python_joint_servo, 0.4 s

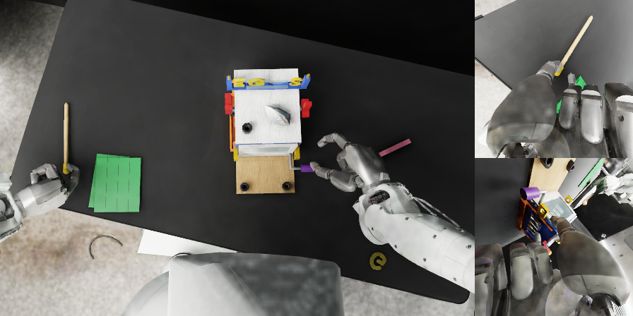R joints 100 -44 -57 93 -44 -44 11, 430 -105 108, 8 72 -69, -99 14 3, 39, tips -49 -71 199, -46 -119 199, -24 -78 96, -5 -82 91, 16 -87 80. L joints -20 -54 85 70 116 -49 -29, 261 508 39, 77 24 -60, 30 -95 1, 27, tips -45 77 196, -44 111 196, -25 77 99, -5 79 94, 14 83 85. Camera 245 48 1012, 15 4 -99, 24 -97 0
right.servo_j([1.748, -0.761, -0.992, 1.627, -0.773, -0.761, 0.199])
right.gripper.move(0.039)
right.move_thumb(-0.049, -0.071, 0.199)
right.move_index(-0.046, -0.119, 0.199)
right.move_middle(-0.024, -0.078, 0.096)
right.move_ring(-0.005, -0.082, 0.091)
right.move_little(0.016, -0.087, 0.080)
left.servo_j([-0.342, -0.938, 1.480, 1.222, 2.017, -0.852, -0.511])
left.gripper.move(0.027)
left.move_thumb(-0.045, 0.077, 0.196)
left.move_index(-0.044, 0.111, 0.196)
left.move_middle(-0.025, 0.077, 0.099)
left.move_ring(-0.005, 0.079, 0.094)
left.move_little(0.014, 0.083, 0.085)

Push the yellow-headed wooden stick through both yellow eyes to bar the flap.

right.gripper.move(0.042)
right.move_thumb(-0.049, -0.072, 0.199)
left.servo_j([-0.306, -0.950, 1.427, 1.197, 2.025, -0.839, -0.529])
left.gripper.move(0.030)
